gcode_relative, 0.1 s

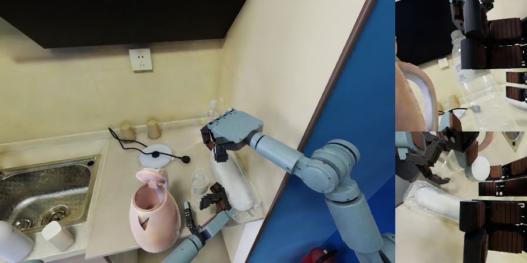R 466 -57 279, 1 0 -100, -98 -22 -1, 22, tips -71 -78 103, -76 -116 113, -48 -113 104, -14 -81 61, 6 -92 53. L 421 -3 102, 76 60 25, 58 -80 17, 96, tips -76 62 115, -97 170 112, -72 182 109, -12 82 60, 8 92 53. Base. Camera 57 1 685, 78 0 -63, 0 -100 0

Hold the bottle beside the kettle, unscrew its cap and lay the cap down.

T1 G91 G1 X0.0 Y0.0 Z0.0 A0.0 B0.0 C0.0 S18.5
T2 G91 G1 X-1.9 Y-1.8 Z0.0 A0.0 B0.0 C0.0 S100.1
